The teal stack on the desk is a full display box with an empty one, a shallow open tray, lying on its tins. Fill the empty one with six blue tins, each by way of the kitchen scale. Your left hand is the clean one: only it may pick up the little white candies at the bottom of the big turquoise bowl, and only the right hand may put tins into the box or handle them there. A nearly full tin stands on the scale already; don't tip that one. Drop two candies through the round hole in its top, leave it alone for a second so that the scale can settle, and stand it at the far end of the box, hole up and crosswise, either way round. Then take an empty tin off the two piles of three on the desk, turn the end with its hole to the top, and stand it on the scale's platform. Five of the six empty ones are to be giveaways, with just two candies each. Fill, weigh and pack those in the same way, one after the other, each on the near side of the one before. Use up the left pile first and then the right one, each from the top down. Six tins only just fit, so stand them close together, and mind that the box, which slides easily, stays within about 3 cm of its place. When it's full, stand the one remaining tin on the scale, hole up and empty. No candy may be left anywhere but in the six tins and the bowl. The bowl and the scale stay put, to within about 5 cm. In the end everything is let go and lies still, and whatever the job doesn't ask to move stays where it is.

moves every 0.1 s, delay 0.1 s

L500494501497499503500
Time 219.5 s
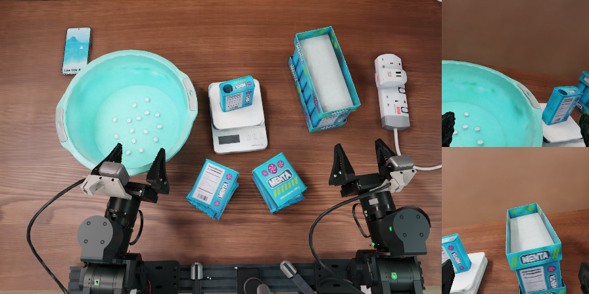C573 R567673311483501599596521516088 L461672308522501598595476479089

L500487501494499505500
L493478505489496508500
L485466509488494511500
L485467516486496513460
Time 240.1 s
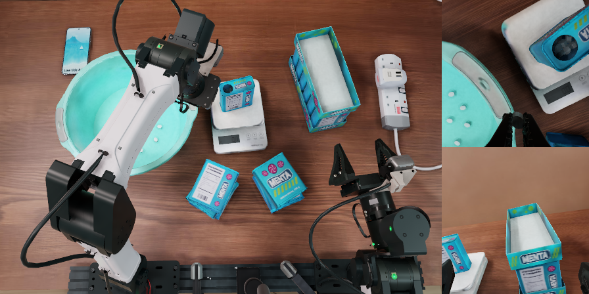C573 R567673311483501599596521516088 L494682342515596525590497457007

L526487510504503499495
L520492514506503499495
L517495517507503499495
L519496520508504499495
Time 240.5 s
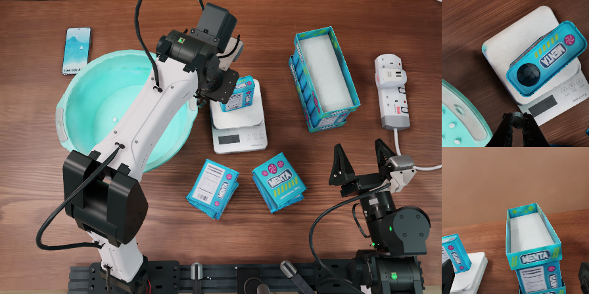C573 R567673311483501599596521516088 L499682345517595527589497454007

L515496515507504499495
L510497509505503500495
L506499504503501501495
L505503501501501501495
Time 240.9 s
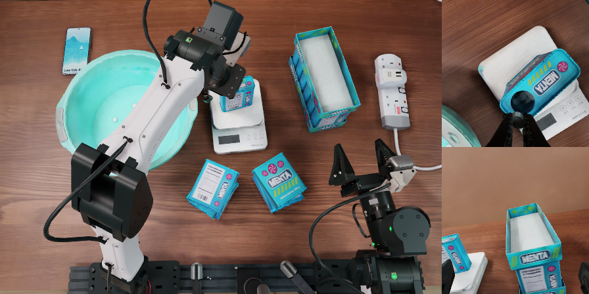C573 R567673311483501599596521516088 L502683349519593531588498452007

L504506500500500502495
L503509498498500502495
L503511497
L503511497498499502495
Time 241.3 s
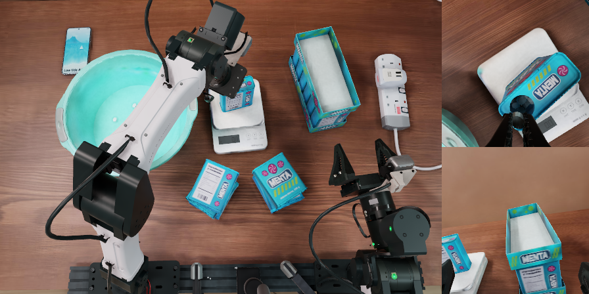C573 R567673311483501599596521516088 L503685349519593530588498452007

L503509497
L503507497
L503504497
L502503498
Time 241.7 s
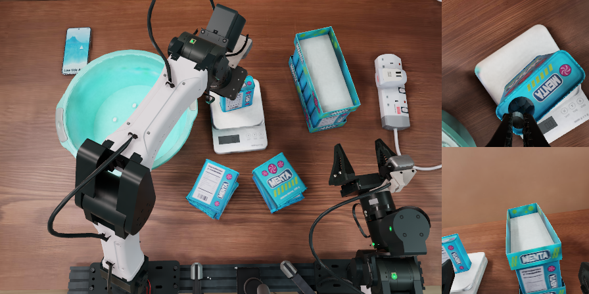C573 R567673311483501599596521516088 L503686349518594529588498452007

L502503498
L502503498
L502503498
L501502499
hold
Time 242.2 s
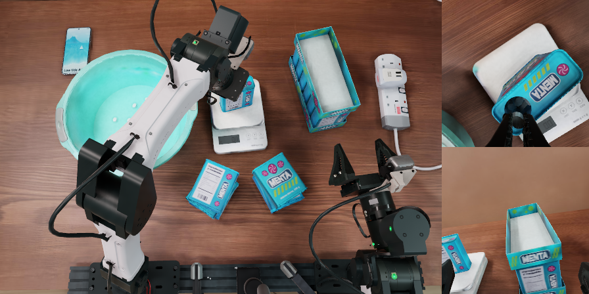C573 R567673311483501599596521516088 L504687348517594529588498452007

hold
hold
hold
L500500500500500500517
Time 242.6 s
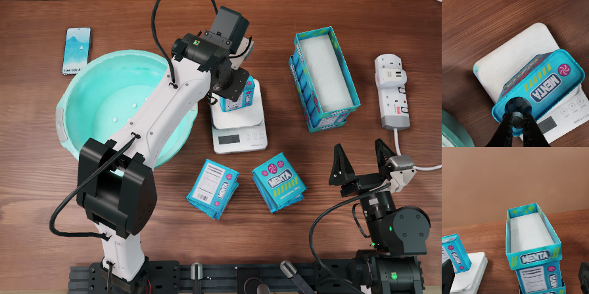C573 R567673311483501599596521516088 L503687348517594529588499453007

L500499500500500500517
L500499500500500500512
hold
hold
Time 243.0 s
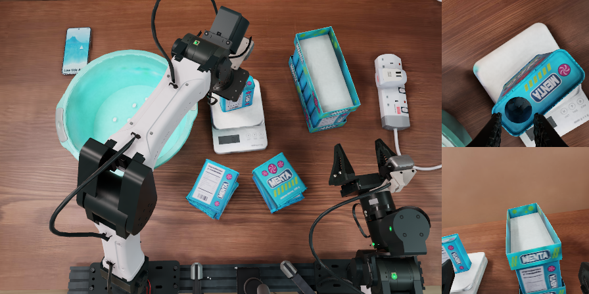C573 R567673311483501599596521516088 L503687348517594529588499453022

hold
hold
hold
R493494505498499498500 L494488502499501499500
R485488510495499495500 L488477503498501497500
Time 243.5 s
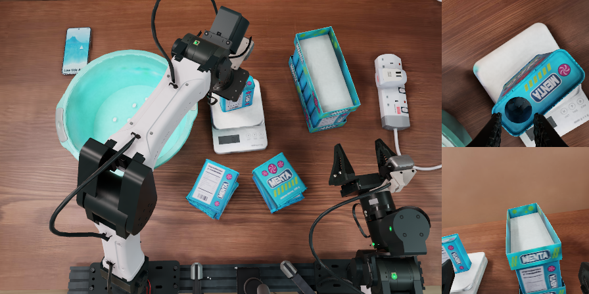C573 R567673312483502598596521517088 L503688347516595527588499453022

R476485518492498494500 L479474501498503497500
R474477523493501495500 L471476499499504498500
R475479525492503496500 L466482492498506499500
R475484526491504495500 L465483493500507499500
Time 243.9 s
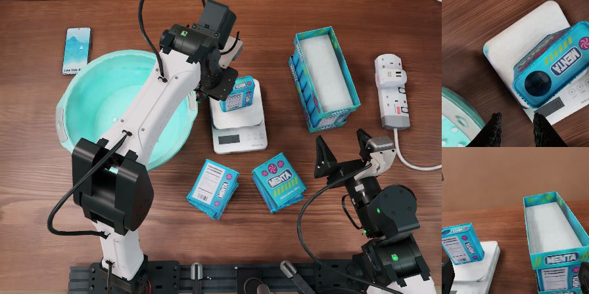C573 R555672318475517595596518522088 L494686345514597519588497452022

R475484527491504495500 L464485492502508498500
R473485528491503495500 L461490491501508498500
R481487521494503497500 L471492492501507498500
R479489520494502497500 L472494496502507498500
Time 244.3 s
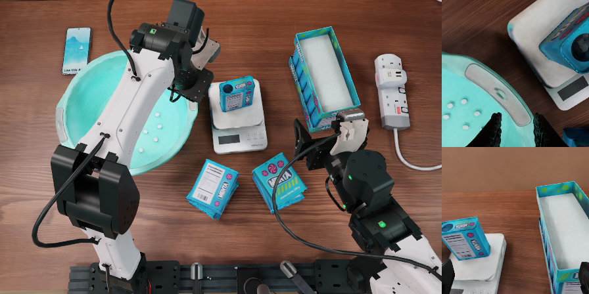C573 R546672326477533592597513520088 L482685344513598517586497449022

R474491521492501496500 L470496497503508498500
R466489526490500495500 L464498500504508498500
R475489520494500498500 L473494501505507498500
R475489520495500498500 L474496498504507499500
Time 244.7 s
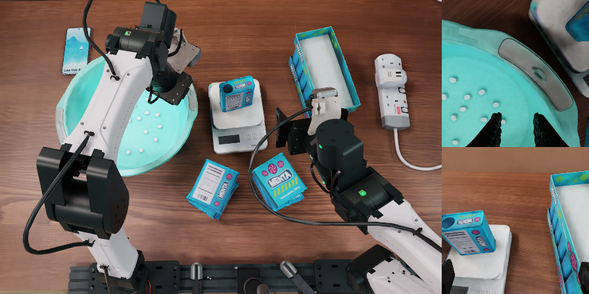C573 R536673333478547586598508520088 L471689344513598515584497445022

R471492521492500497500 L472498496503508499500
R463494525490499496500 L464502495502508499500
R473492519494500498500 L473498497503506499500
R473493519495499499500 L475502496503507499500
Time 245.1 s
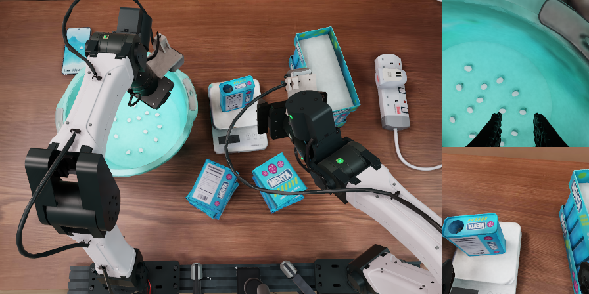C573 R528674339479557579597505522088 L461693342512599512582497443022

R469495520493498498500 L473507496502507499500
R460497523490497497500 L467512494500507499500
R467497517493497499500 L473507496501506499500
R468499516493497500500 L475513497500507500500
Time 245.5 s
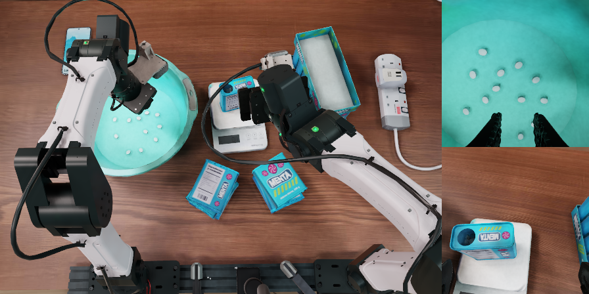C573 R519676345481567572597502524088 L451697341511599511580497440022

R468503515491497499500 L475520496498508502500
R464505517490496498500 L470525494497508503500
R468505513491496499500 L473524494497507503500
R477505512493497499500 L480522495497507502500
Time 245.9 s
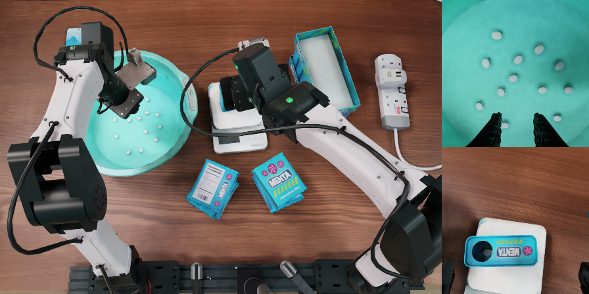C573 R512679350483576562596500526088 L444703340509599507577498436022

R485504511495498499500 L487521497498507502500
R489505510495499498500 L491521497498506501500
R493506509496499498500 L492518496498505501500
R494503508 L493512497499504500500
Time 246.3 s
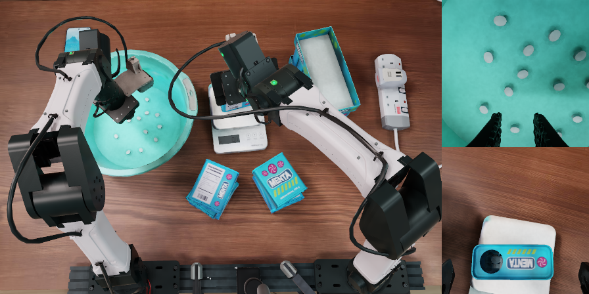C573 R509682352485581557596499528088 L442709340508600505573497432022

R496503506 L494508499
R496504504 L495506501
R496507504 L495506501501501500500
R497510504 L495506502
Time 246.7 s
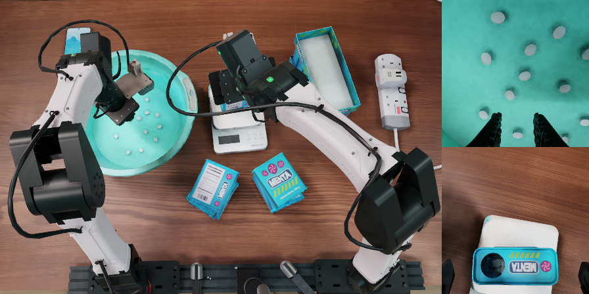C573 R508683353484581557596499528088 L441711340507600504572498430022

R498514502 L495506501
R499516500 L495507500
R500515500498500498500 L496505499
R500512500 L496504499
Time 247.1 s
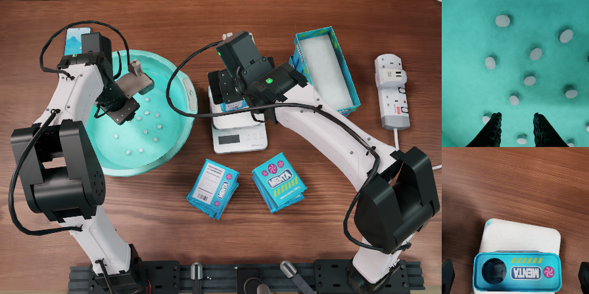C573 R508684353484580557596500528088 L441713341507600505572498430022

R500510501 L496503499
R500509501 L496502499
R500509501 L496502499
R500509501 L496502499
R500508501 L497502499
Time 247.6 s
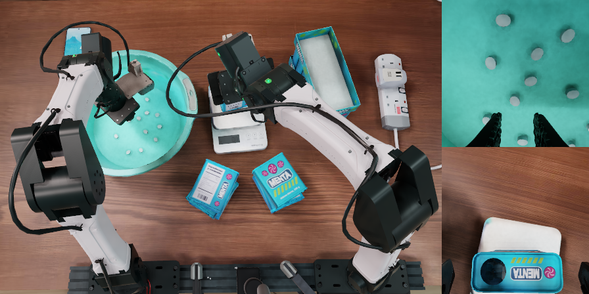C573 R508685353484581557596499528088 L440713341507600505572499430022

R501504500 L498501498
hold
hold
hold
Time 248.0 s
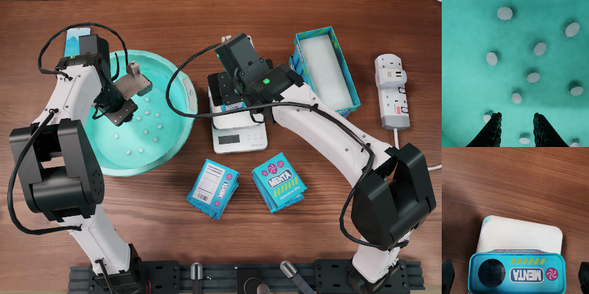C573 R508686353485581556596499528088 L439713341507600505571498430022

hold
R501507500
R501514500
R502513498
R502514498
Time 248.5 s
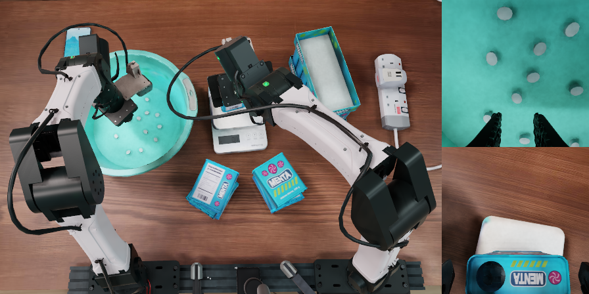C573 R508690353485581556596499528088 L440713341507600505571498430022

R500513500
R500514500
R501513500
R501509499
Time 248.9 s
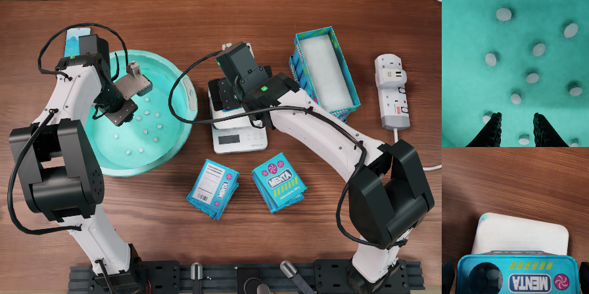C573 R508694353484581557596499528088 L440713341508600505571498430022

R501507500
R501507500
R501510500
R501510500
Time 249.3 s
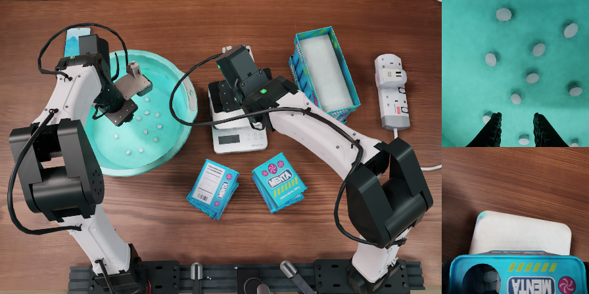C573 R508696353484581557596499528088 L440713341508600505571498430022

R501507500
R501503500
hold
hold
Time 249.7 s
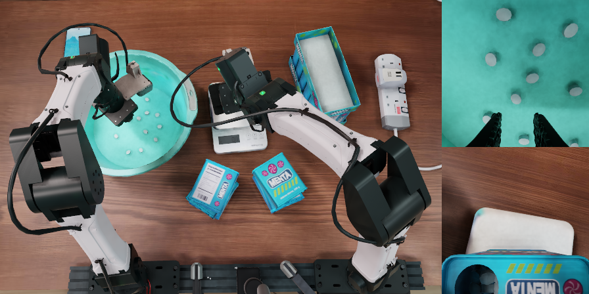C573 R508697353485581556596499528088 L440713341508600505571498430022

R500501500499500500460
R500501500499500500460
R500501500499500500460
R500500500500500500460
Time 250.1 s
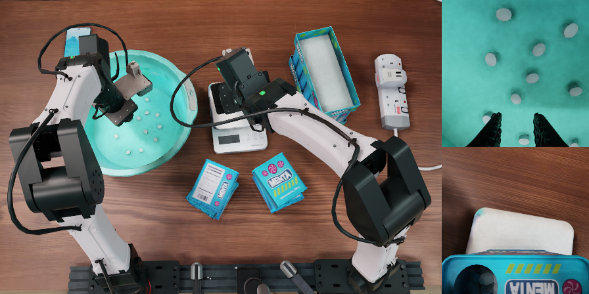C573 R508697353485581556596499528079 L440713341508600505571498430022

R500500500500500500460
R501478505502500501490
R503454510505501503490
R511438510505501503490
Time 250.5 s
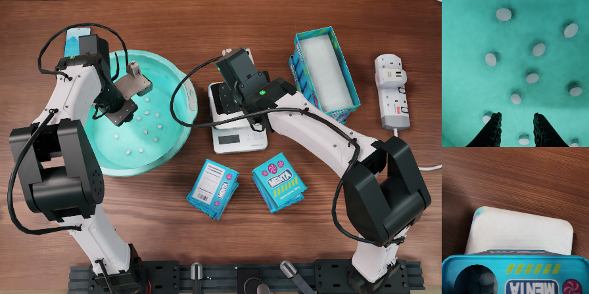C573 R509697352487583554596497528079 L440713341508600505571498430022

R517424513507501504490
R527416514509501505490
R518425513511500507490
R521424514511500507490
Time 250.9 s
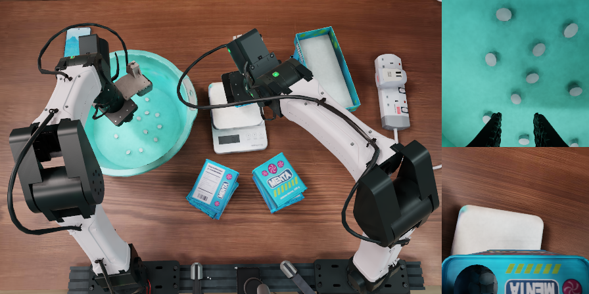C573 R517684355490584554597496525079 L440713341508600505571498430022

R530429513509499505490
R540428516509499505490
R530436514511499506490
R525439511511498506490
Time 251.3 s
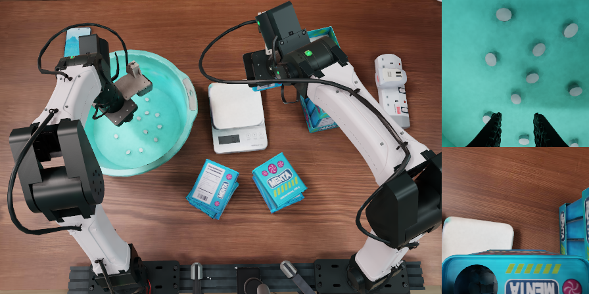C573 R530674360491583555598496522079 L440713341508600505571498430022

R524445508510497505490
R526445509509497505490
R534449514509499504490
R535454517509499503490
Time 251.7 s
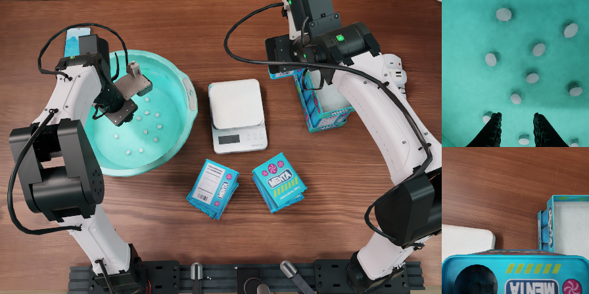C573 R539668363491583555598497521079 L440713341508600505571498430022

R531462516507498503490
R531469517506497503490
R529475519506497503490
R527480519505497502490
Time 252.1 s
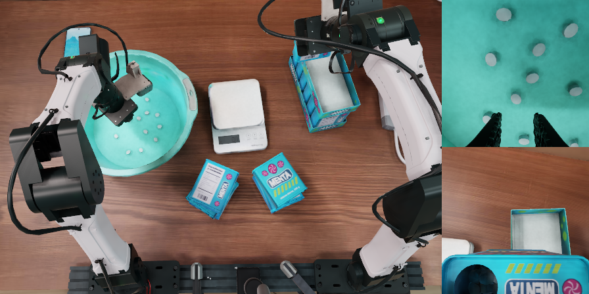C573 R552662369491581558598497519079 L440713341508600505571498430022

R515482512505497502490
R504488511505496502490
R497492511505496503490
R497496513505497503490
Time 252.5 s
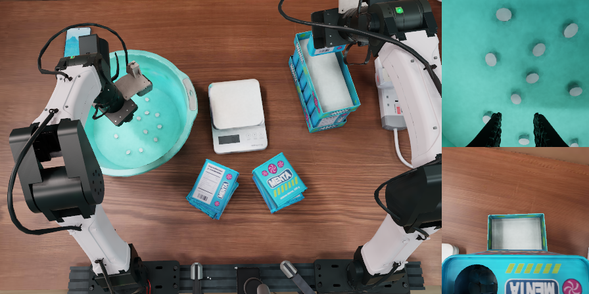C573 R557663372491581558598497520079 L440713341508600505571498430022

R499498511505498503490
R500497508504499503490
R500496504503499502490
R499497504502499502490
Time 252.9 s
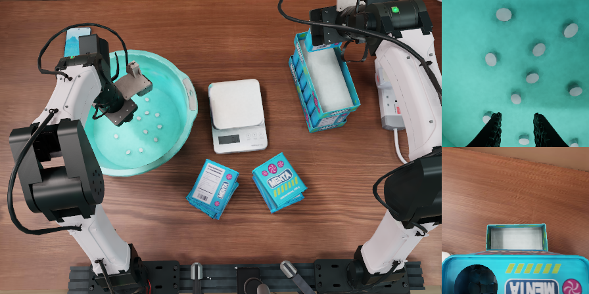C573 R557665375490580560598497520079 L440713341508600505571498430022

R498499504503498502490
R498500505503498502490
R498500504502499502490
R499498504
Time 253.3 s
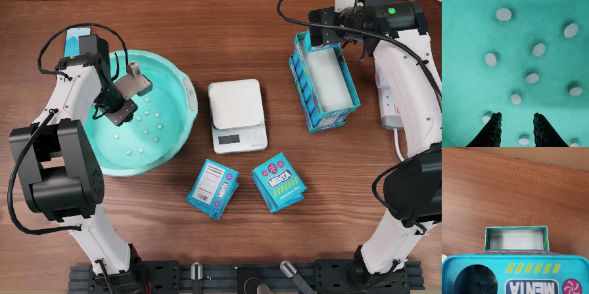C573 R557668376490580560598497521079 L440713341508600505571498430022

R499496503502499502490
R499494502503499502490
R499492502503499502490
R499491501503499502490
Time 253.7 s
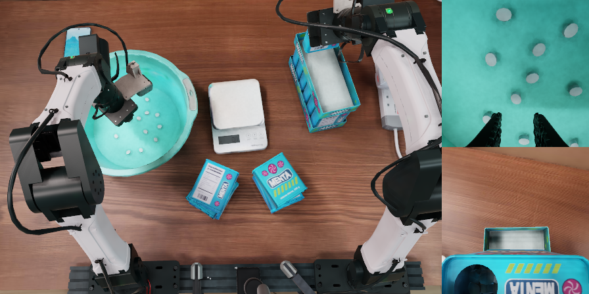C573 R557669377490580559598497521079 L440713341508600505571498430022

R499490501503499502490
R499490501503499502490
R500491501503499502490
R500492500
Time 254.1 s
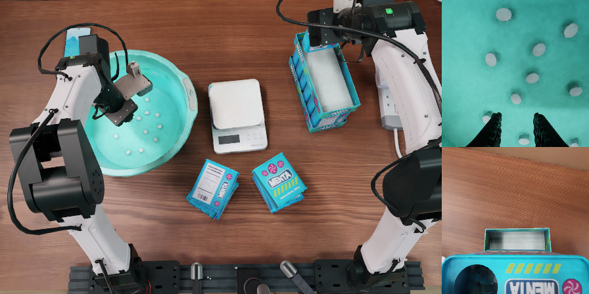C573 R556668377488579560598498521079 L440713341508600505571498430022

R500493499
R499493498
R500492498
R500492499
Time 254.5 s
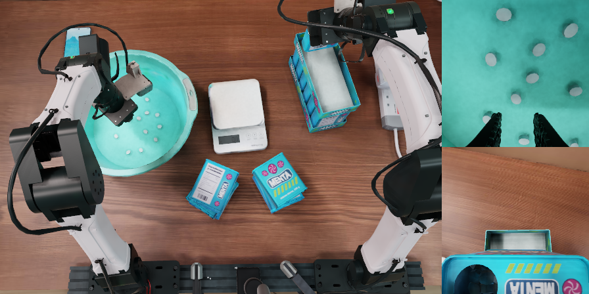C573 R556669377488579560598499522079 L440713341508600505571498430022

R500492499
R500491499
R500493499
R500496500
hold
